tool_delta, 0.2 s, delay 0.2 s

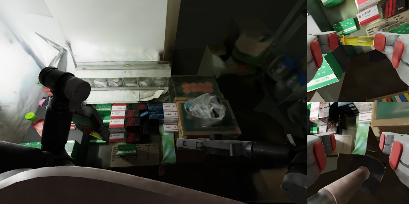R 175 669 241, -44 82 38, 90 42 13, 106. L -282 706 291, -1 100 1, 93 1 -36, 66. Base. Head 12 54. Camera 878, 0 82 58, 100 0 0

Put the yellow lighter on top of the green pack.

R500500500 L505601513499500522495 E500500
